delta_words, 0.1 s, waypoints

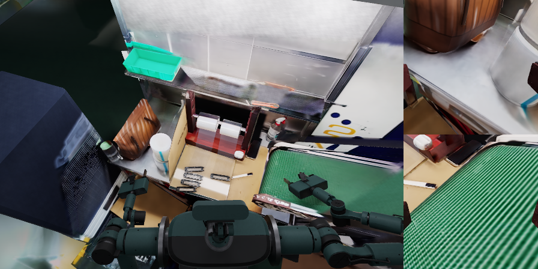R 444 1152 450, -28 67 69, 93 3 35, 86. L -399 1247 519, -3 38 93, 96 -26 14, 86. Camera 1369, -2 85 53, 100 3 0

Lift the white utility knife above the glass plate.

R left 2 up 1 near 1 tipnear 5 cw 1 tipright 1 L right 1 tipaway 0
